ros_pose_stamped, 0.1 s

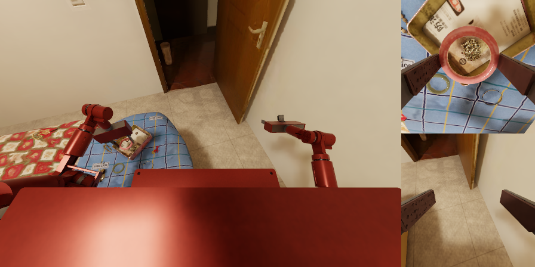R 609 -406 140, 75 0 -66, 1 -100 0, 94. L 488 468 99, 1 1 -100, 37 -93 0, 79. Base. Camera 113 0 812, 52 2 -85, 0 -100 -2
right_pose: {position: {x: 0.6089, y: -0.4055, z: 0.1403}, orientation: {x: -0.912, y: -0.003, z: -0.411, w: 0.000}}
right_gripper: {position: 0.0940}
left_pose: {position: {x: 0.4879, y: 0.4682, z: 0.0986}, orientation: {x: -0.982, y: -0.190, z: -0.006, w: 0.003}}
left_gripper: {position: 0.0793}
base: {forward: 0.0000, left: 0.0000, turn_left: 0.000}

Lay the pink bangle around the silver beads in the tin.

right_pose: {position: {x: 0.6088, y: -0.4055, z: 0.1406}, orientation: {x: -0.912, y: -0.003, z: -0.411, w: 0.000}}
left_pose: {position: {x: 0.4895, y: 0.4644, z: 0.0817}, orientation: {x: -0.982, y: -0.189, z: 0.005, w: 0.008}}
left_gripper: {position: 0.0628}
